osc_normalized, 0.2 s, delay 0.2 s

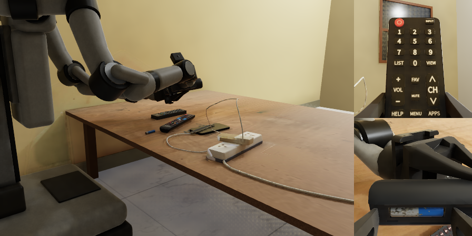R 492 -95 162, 22 90 -38, 97 -21 8, 59. L 560 -82 158, 53 -78 34, 0 40 92, 45. Camera -258 -1025 341, 62 75 -25, 77 -64 0

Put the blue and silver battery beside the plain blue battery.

[-0.003, 0.003, 0.001, 0.007, -0.004, -0.007, -0.13, -0.001, 0.001, -0.009, 0.000, 0.000, 0.000, 1.00]
